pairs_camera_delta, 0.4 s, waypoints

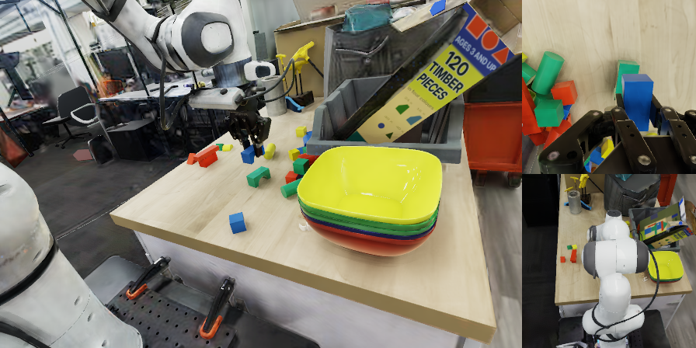R -20 -59 672, 20 84 50, -78 -17 60, 31. Camera 356, -19 -86 -48

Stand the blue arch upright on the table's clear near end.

position x=-79 y=+44 z=-41 rotation rx=-5.3 ry=-16.5 rz=-9.3 grip=-31
